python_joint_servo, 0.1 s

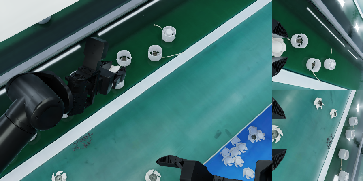R joints 0 -61 42 -150 -38 45 -1, 239 -25 64, 31 70 -64, 91 -41 0, 61. L joints -42 36 -46 -104 68 52 24, 570 64 90, 66 -40 -64, -51 -86 1, 39. Camera 148 37 768, 45 -4 -89, -9 -100 0
right.servo_j([0.000, -1.073, 0.726, -2.620, -0.666, 0.791, -0.012])
right.gripper.move(0.061)
left.servo_j([-0.739, 0.634, -0.801, -1.810, 1.180, 0.906, 0.427])
left.gripper.move(0.039)

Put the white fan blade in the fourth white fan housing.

left.servo_j([-0.745, 0.630, -0.808, -1.808, 1.176, 0.913, 0.433])
left.gripper.move(0.032)
